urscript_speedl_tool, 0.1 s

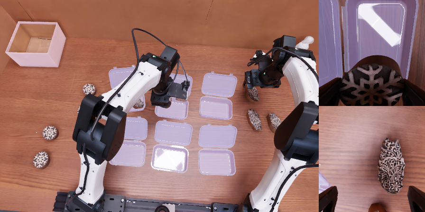R 392 698 410, -2 98 21, 100 1 6, 71. L 27 707 351, 17 98 6, -14 8 -99, 60. Camera 803, 1 91 41, 100 -1 0

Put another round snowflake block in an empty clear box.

speedl(in_tool([-0.015, 0.036, 0.070, 0.00, -0.01, 0.05]), a=5) # right
rq_move(54) # right
speedl(in_tool([-0.007, 0.000, -0.004, 0.00, 0.00, 0.00]), a=5) # left
rq_move(201) # left
